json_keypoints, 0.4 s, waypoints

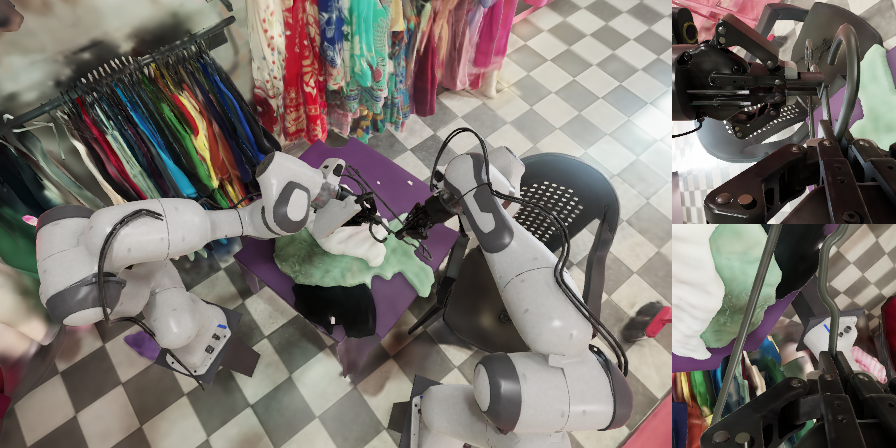R 363 -123 342, -43 54 -73, -90 -18 39, 6. L 365 -51 381, 17 -75 -64, -41 53 -74, 7. Camera -97 -93 1292, 41 14 -90, 32 -95 0
{"right": {"points": [413.7, -187.3, 429.0, 374.2, -120.2, 336.7, 351.0, -125.0, 346.8]}, "left": {"points": [344.9, 39.1, 457.2, 359.5, -43.8, 370.7, 370.7, -58.2, 390.5]}}

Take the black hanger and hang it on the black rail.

{"right": {"points": [413.6, -187.4, 428.4, 386.9, -117.3, 330.7, 336.7, -128.0, 352.7]}, "left": {"points": [345.2, 38.8, 458.4, 361.0, -46.3, 374.6, 369.4, -56.9, 389.4]}}
